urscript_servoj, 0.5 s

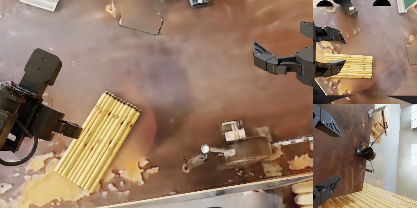R joints 5 -14 -20 -139 11 74 47, 477 -339 165, 77 22 -59, 26 -97 -2, 108. L joints -54 49 -58 -109 141 73 80, 373 140 105, 16 -8 -98, -58 -82 -3, 50. Camera 146 -34 857, 30 -4 -95, -17 -99 -1
servoj([0.0849, -0.2411, -0.3564, -2.4300, 0.1843, 1.2990, 0.8281]) # right
rq_move(0) # right
servoj([-0.9401, 0.8610, -1.0122, -1.9061, 2.4598, 1.2751, 1.3885]) # left
rq_move(137) # left

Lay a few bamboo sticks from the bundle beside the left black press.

servoj([-1.1203, 0.7588, -1.2625, -1.7561, 2.5253, 1.2488, 1.3604]) # left
